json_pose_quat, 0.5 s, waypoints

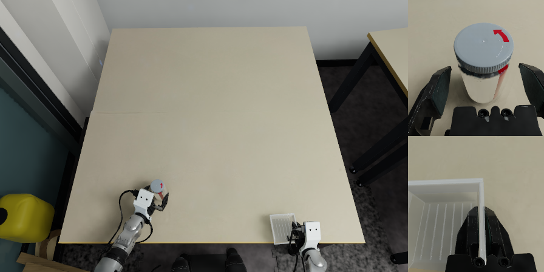R 269 -321 34, 86 8 -50, 4 -100 -9, 5. L 397 189 78, 86 -37 -36, -39 -92 2, 77. Camera 79 6 1070, 49 0 -87, -3 -100 -1
{"right": {"position": [0.269, -0.321, 0.034], "rotation": [0.049, -0.867, 0.005, -0.496], "gripper": 0.005}, "left": {"position": [0.397, 0.189, 0.078], "rotation": [0.120, 0.808, -0.159, 0.554], "gripper": 0.077}}

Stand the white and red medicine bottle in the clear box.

{"right": {"position": [0.259, -0.317, 0.032], "rotation": [-0.036, -0.858, 0.150, -0.489], "gripper": 0.000}, "left": {"position": [0.417, 0.182, 0.071], "rotation": [0.116, 0.808, -0.165, 0.554], "gripper": 0.040}}
